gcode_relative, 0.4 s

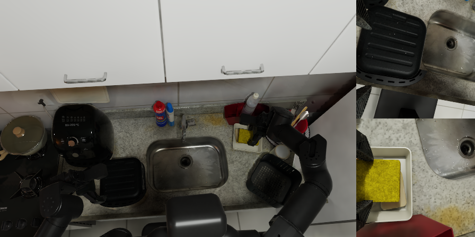R 512 -366 68, 4 17 -98, 97 -24 0, 65. L 263 341 241, 9 -33 -94, -96 -27 0, 90. Camera 40 38 1377, 42 -2 -91, -6 -100 0

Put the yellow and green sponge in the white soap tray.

T1 G91 G1 X0.6 Y0.6 Z-7.7 A0.0 B0.0 C0.0 S53.5
T2 G91 G1 X0.0 Y0.0 Z0.0 A0.0 B0.0 C0.0 S90.2
